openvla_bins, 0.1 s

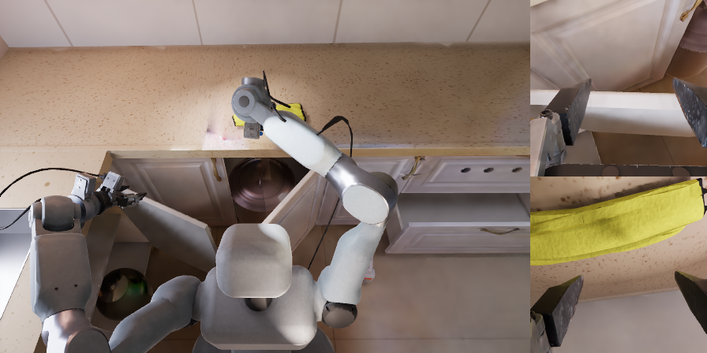R -26 -234 1040, 2 -20 98, -99 -10 0, 76. L -419 46 1007, 24 -15 96, 93 33 -18, 66. Camera 1532, -2 -55 -83

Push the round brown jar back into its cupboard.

128 128 128 128 128 128 190 123 146 135 118 124 133 163
